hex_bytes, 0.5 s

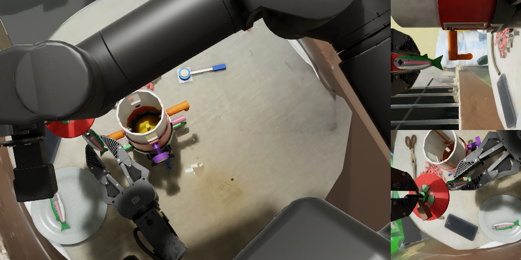R -230 670 191, -3 97 26, -99 0 -13, 12. L -189 783 142, -61 9 79, -79 -1 -61, 26. Camera 1005, 0 98 22, 100 0 0

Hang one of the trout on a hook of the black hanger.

800800800800800800FFF8058038608277EC7E4FFF
